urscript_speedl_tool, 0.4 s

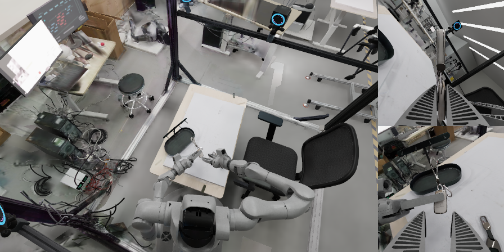R 153 1346 538, -54 69 48, 81 27 52, 56. L 104 1381 594, 74 7 67, 43 -81 -39, 17. Camera 1500, 2 86 51, 100 -2 0

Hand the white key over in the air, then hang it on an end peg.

speedl(in_tool([-0.019, 0.066, -0.049, -0.19, -0.48, 0.05]), a=5) # right
rq_move(123) # right
speedl(in_tool([0.061, -0.050, 0.018, 0.18, 0.04, 0.50]), a=5) # left
rq_move(255) # left
